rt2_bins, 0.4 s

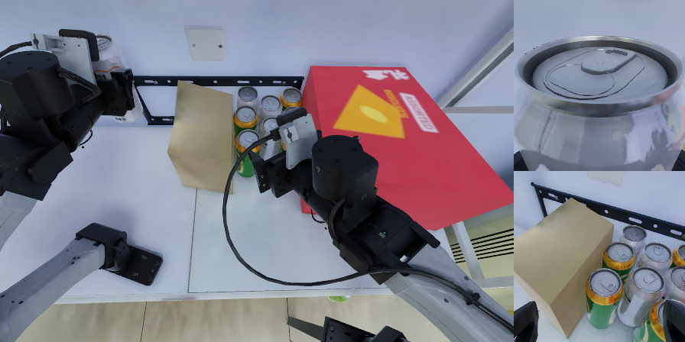R 266 32 288, 61 69 -40, 76 -65 4, 85. L 287 366 324, 91 29 -29, 30 -95 1, 67. Camera 7 0 693, 44 9 -89, 32 -95 6

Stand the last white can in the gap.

0 120 87 141 123 136 107 33 132 86 136 133 112 106 189
